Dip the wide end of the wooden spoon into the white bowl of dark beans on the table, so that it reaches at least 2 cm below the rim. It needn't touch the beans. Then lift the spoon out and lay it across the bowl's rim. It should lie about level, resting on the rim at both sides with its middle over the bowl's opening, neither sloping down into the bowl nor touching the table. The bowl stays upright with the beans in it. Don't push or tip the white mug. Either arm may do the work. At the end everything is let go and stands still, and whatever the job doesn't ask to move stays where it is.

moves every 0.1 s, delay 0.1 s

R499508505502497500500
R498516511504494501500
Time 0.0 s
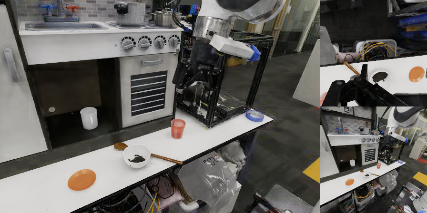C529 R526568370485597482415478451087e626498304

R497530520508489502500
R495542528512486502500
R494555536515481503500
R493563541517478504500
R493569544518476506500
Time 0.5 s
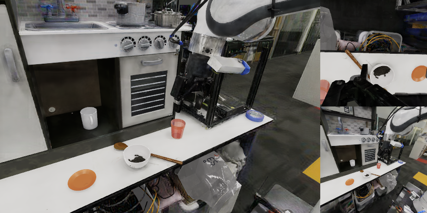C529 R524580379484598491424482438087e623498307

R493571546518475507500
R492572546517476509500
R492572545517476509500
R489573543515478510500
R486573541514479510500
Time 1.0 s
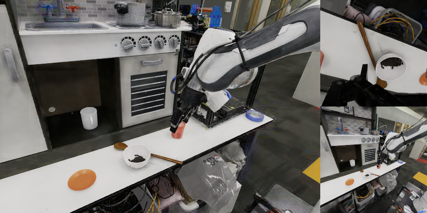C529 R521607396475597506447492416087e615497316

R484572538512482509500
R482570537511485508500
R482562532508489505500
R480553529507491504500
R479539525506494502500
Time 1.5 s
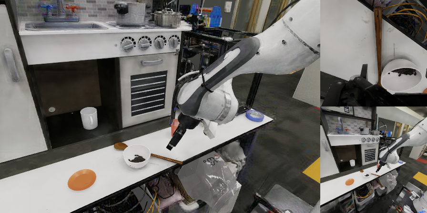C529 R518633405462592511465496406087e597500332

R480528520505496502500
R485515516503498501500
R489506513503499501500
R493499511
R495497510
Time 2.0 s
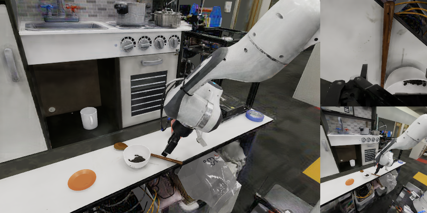C529 R513643409461592511469498405087e587504339

R496496508
R497497508
R498498507
R499500505
R499501502
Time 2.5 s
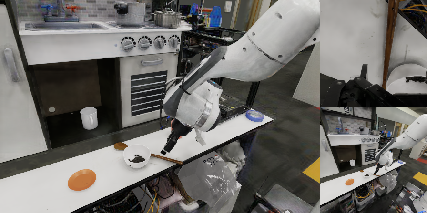C529 R512641411460591513469500405087e586505340

hold
hold
hold
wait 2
R499504501
R497510502
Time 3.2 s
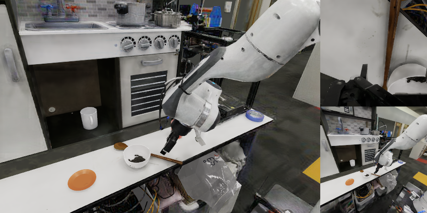C529 R512642411460591513469500405087e585505341

R495518503500500500460
R493525505500500500460
R491530506500500500460
R489533508500500500462
R489530508500500500472
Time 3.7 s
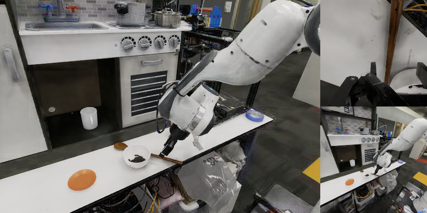C529 R511648411460591513469500405059e582508344

R489527508500500500482
R490519507500500500492
R491514506
R494507505501500500490
R496503504501500500490
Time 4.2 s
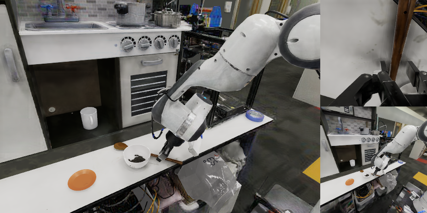C529 R508657413460591512469499405035e576514350

R498500503501500500492
hold
hold
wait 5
R500500500500500500474
R500500500500500500474
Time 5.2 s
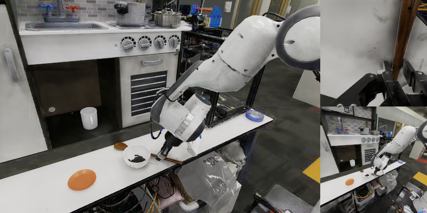C529 R507657414460591513468500405024e575515351

R500500500500500500476
R500501499499500500487
R500500499499500500487
R500500499499500500487
hold
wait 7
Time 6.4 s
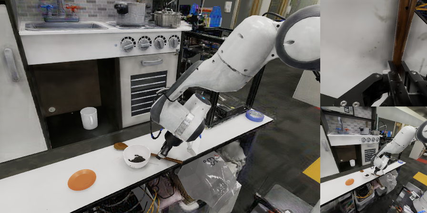C529 R507657414460591513469500405012e575515351

hold
hold
R504496500
R509491501
R517480504
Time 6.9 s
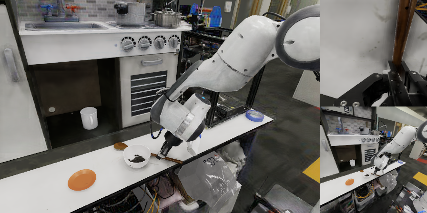C529 R507657414460591513469500405012e576514351

R524470505
R531452501500498498490
R534437496499497497490
R529430486498496494490
R524439478497497493490
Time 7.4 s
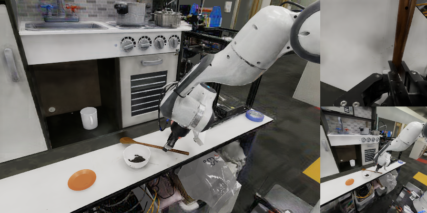C529 R515648419464593511471501404012e582509347

R522438471496495489490
R518454474496496491490
R516453472496495486490
R515450470495493481490
R512448469496492477490
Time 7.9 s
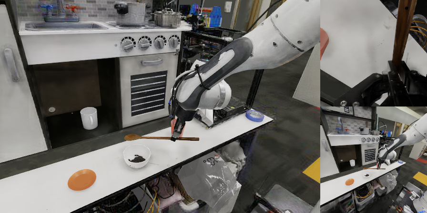C529 R522630413479598504479500402012e595501336

R507445473497492477490
R504451478498493480490
R501459482498494483490
R499469486498495488490
R497476489499496491490
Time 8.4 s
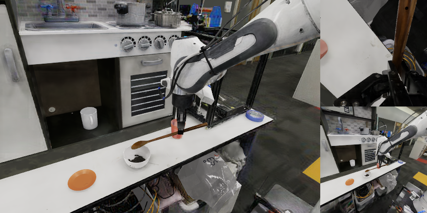C529 R527615404508600499488500401012e601499331

R496484493500497495490
R495489495500498497490
R494493496
R494494496
R493495496
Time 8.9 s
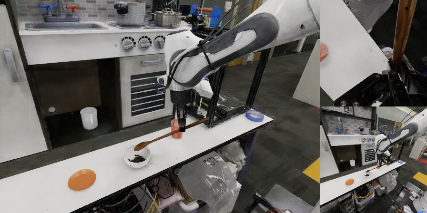C529 R528611403514599499491500400012e600499330

R493495496
R493496497
R495497498
R497498499
hold
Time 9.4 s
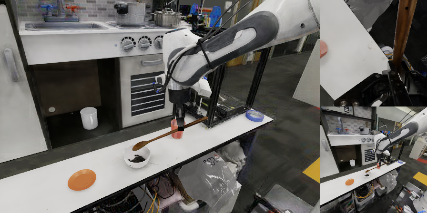C529 R526610402514599499492500400012e600499330

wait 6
R499506500
R499511500499501499490
R497519500499501498490
R496525500499501497490
R494527501500500497490
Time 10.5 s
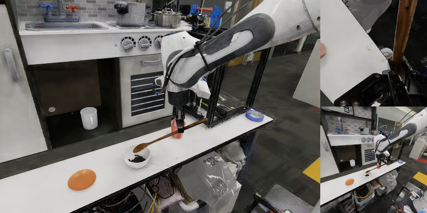C529 R526612402517599498491499400012e598499331

R492527502501500497490
R491523503
R492518504502500499490
R494511505
R495506506
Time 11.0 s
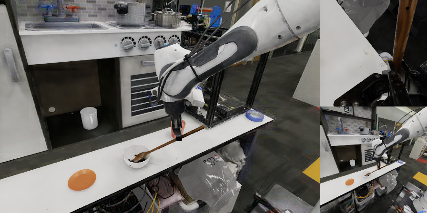C529 R525621401521598496490498401012e593501334

R496502505
R496501505
R497501504
R497501504
R498502503
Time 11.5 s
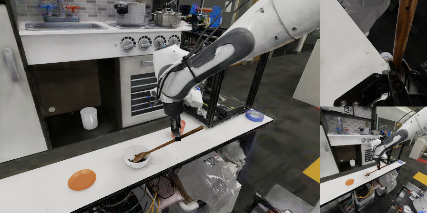C529 R524621401521598496490498401012e592502335

R499502502
hold
R501502499
R502501499
R502501498
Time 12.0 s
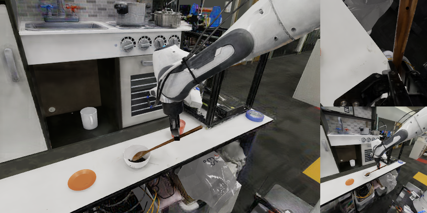C529 R524622402521598498490500400012e591502335

R502500498
R502500499
hold
hold
R501498499
R501498499
R501498499
R501498499
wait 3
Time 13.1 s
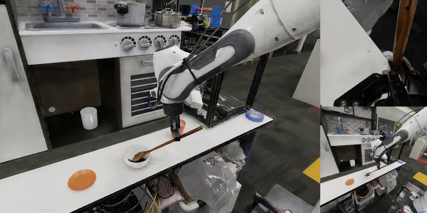C529 R524622402520598498490500400012e592502335

hold
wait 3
R501499501500500502490
R502498500500500505490
R505497500500499509490
R507495500500499513490
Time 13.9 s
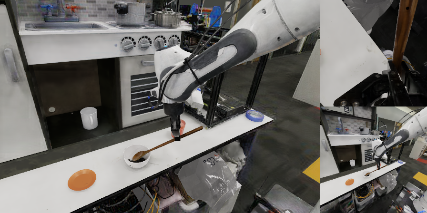C529 R524622402519598499490501400012e593501334

R504497499500499517490
R500500498500499520490
R486510498500498523490
R473520499500498524490
R462528502500498524490
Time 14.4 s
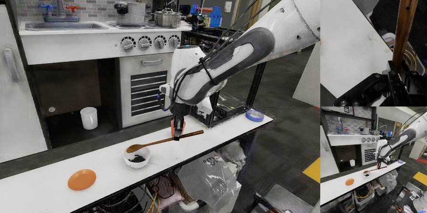C529 R522622402497600502489501401012e599499331

R456534504501498523490
R454536506501498521490
R454537508502498519490
R461537509502498515490
R468536511502498511490
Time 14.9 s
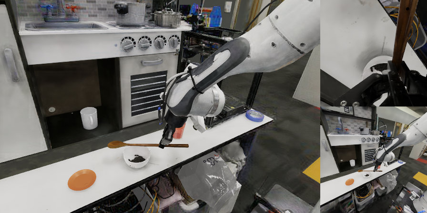C529 R507632401468595502489499401012e592501334

R476533512502498507490
R482530513501498505490
R486524512501498503490
R489519511501498502490
R489513510
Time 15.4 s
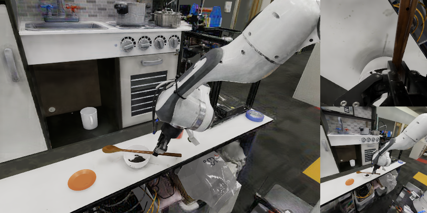C529 R502642402461592503490499401012e584505339

R490508509
R490506508
R491505508
R491505508
R492505508
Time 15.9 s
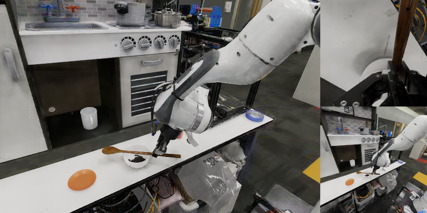C529 R502644402461592504490500401012e583506341

R493505507
R495504505
R497503503
hold
hold
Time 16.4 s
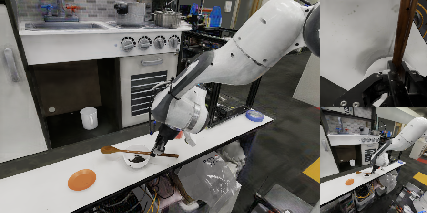C529 R500645404460592504491500400012e581508343

R501499498
R501499498
R502499498
R502499499
R502499499
R502499499
R502499499
R502499499
R502499499
R502499499
R502499499
R502499499
R502499499
R502499499
R501499499500500500515
R501499499499500500515
R500499499500500500515
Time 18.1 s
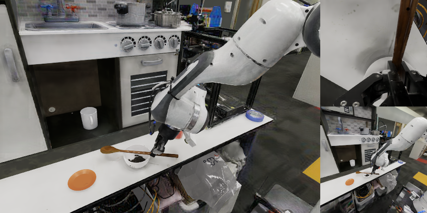C529 R500645404460592504491500400016e581508343

R500499499500500500507
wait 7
R503492499
R507484499
R514468498499500500507
R521454497499500500507
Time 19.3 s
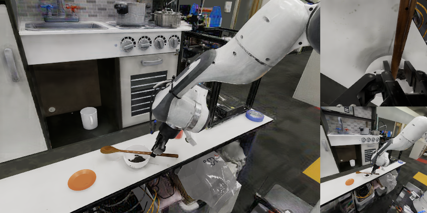C529 R501643405460591504491501400028e583507341

R525446494498500500523
R527442491498500500517
R524452490498500500523
R521463489497500499513
R515479491497500499506
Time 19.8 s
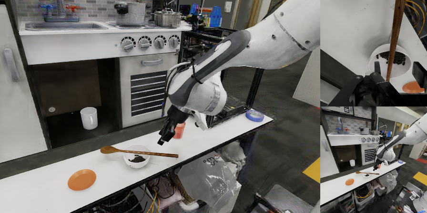C529 R507625405459591505491502400057e596500333

R510491493
R507499496
R505502498
R503502499
R502501500
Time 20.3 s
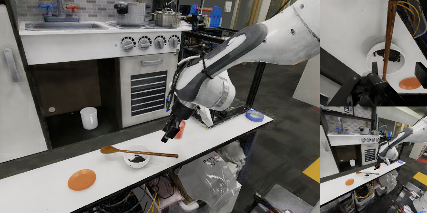C529 R510621403458591504491501400060e601498329

hold
hold
hold
R498498501
R498498501
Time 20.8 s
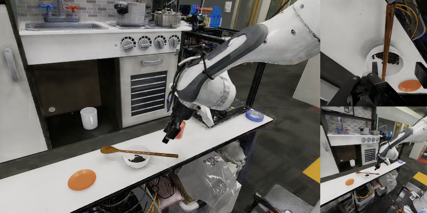C529 R511621403460591503491499400060e601498329

R498499501
hold
hold
hold
hold
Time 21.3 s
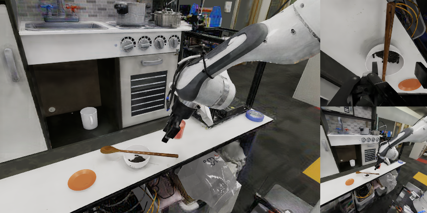C529 R510621403459591503491499400060e601498329

hold
hold
hold
hold
hold
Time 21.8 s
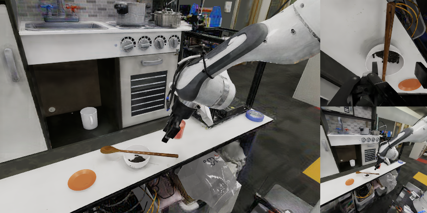C529 R510621403459591503491499400060e601498329

hold
hold
hold
hold
hold
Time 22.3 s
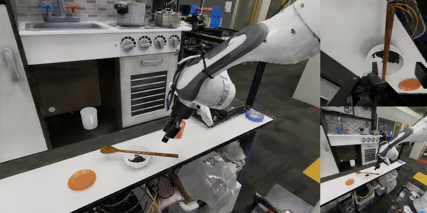C529 R510621403459591503491499400060e601498329

done
